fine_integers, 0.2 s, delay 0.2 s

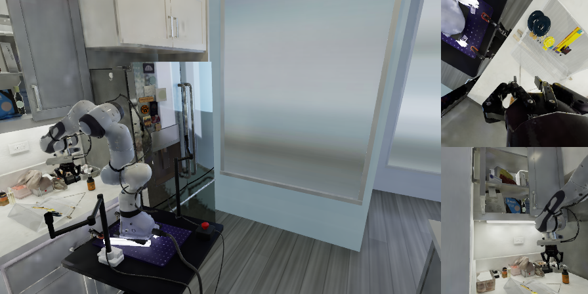R 437 -1 160, -8 -1 -100, 85 53 -8, 52. Camera -919 965 826, 35 -89 -31, -93 -37 0
43745,-110,16000,-14946,-26839,765,5249

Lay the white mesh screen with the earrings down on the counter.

43270,-399,15911,-14935,-26645,601,5287
